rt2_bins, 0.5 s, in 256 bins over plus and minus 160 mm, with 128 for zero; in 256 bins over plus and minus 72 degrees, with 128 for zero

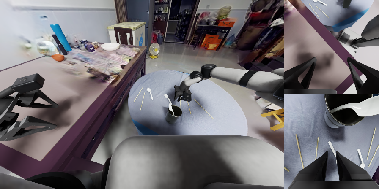R 453 -184 85, -15 21 -97, 18 97 19, 24. L 210 360 285, 27 -42 -86, -85 -53 0, 89. Base. Camera 63 62 531, 70 0 -71, 0 -100 0

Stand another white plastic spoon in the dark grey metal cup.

0 144 132 85 129 110 166 183 128 128 128 128 128 128 2 128 128 128
